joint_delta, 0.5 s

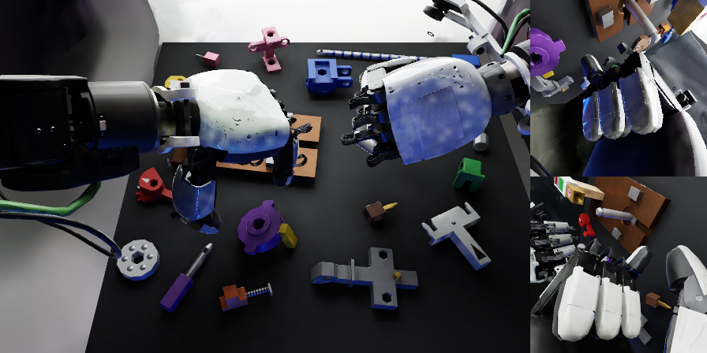R joints -27 -75 95 -92 70 -56, 481 -86 66, 22 21 -95, 37 -92 -12, 16, tips 40 93 66, 43 51 71, 23 74 5, 38 72 -9, 49 71 -26. L joints 29 -61 63 69 -18 9, 394 68 54, -43 -29 -85, 55 -83 1, 73, tips 30 -121 77, 31 -22 80, 17 -76 7, 31 -76 -4, 42 -80 -24. Camera 138 46 463, 56 0 -83, -4 -100 -3

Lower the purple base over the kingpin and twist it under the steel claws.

R501498499500499501506t500500500i500501500 L525488498409501587498t500500500i500500500
